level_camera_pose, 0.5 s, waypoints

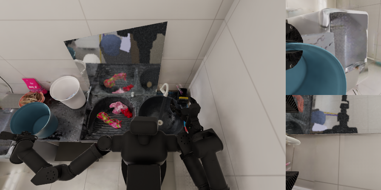R 234 805 439, -13 27 95, 99 0 14, 105. L -915 1090 267, -69 68 26, 20 -18 96, 14. Camera 1275, 0 87 50, 100 0 0
R559701360487527595599500514105 L271773317431568526520482596014

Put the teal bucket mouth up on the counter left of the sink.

L272774318432568527519481596000
